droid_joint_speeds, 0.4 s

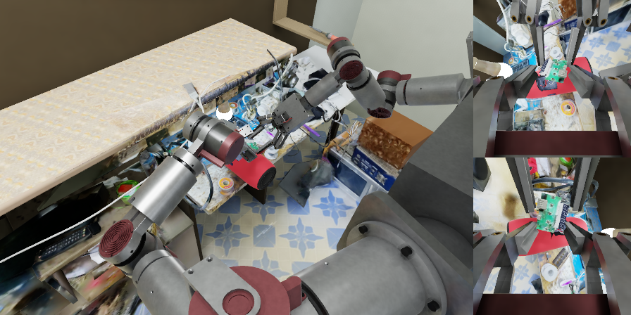R joints 150 -83 -112 -91 37 98 -32, 446 -40 165, 44 48 -76, 90 -20 40, 45. L joints 20 77 -26 -86 -62 62 26, 449 -8 182, 21 -65 -73, -91 15 -40, 54. Camera -15 476 845, 50 -46 -73, -68 -73 0

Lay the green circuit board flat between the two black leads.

[0.00, 0.02, 0.05, 0.00, 0.00, 0.07, 0.02, 0.61, 0.10, -0.17, -0.03, -0.48, 0.34, 0.12, -0.51, 0.33]
